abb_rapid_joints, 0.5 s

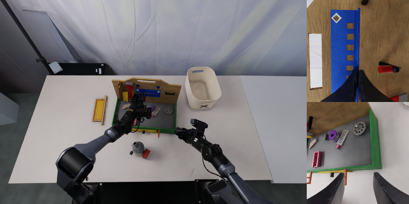R joints 21 66 -29 28 16 13, 270 -167 174, 63 35 -69, -10 -85 -52, 39. L joints -35 106 -59 -30 -24 107, 450 33 211, 89 -35 -30, -31 4 -95, 3. Camera -7 -1 988, 48 -3 -88, -2 -100 2
T_ROB_R: MoveAbsJ [21.3,65.8,-29.1,27.8,15.8,12.9], vmax, fine, tool0;
T_ROB_R: g_MoveTo 39.4;
T_ROB_L: MoveAbsJ [-35.4,105.6,-59.4,-30.0,-24.3,107.5], vmax, fine, tool0;
T_ROB_L: g_MoveTo 2.6;

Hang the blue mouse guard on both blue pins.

T_ROB_R: g_MoveTo 40.3;
T_ROB_L: MoveAbsJ [-35.0,106.3,-60.6,-31.8,-24.2,109.0], vmax, fine, tool0;
T_ROB_L: g_MoveTo 0.0;
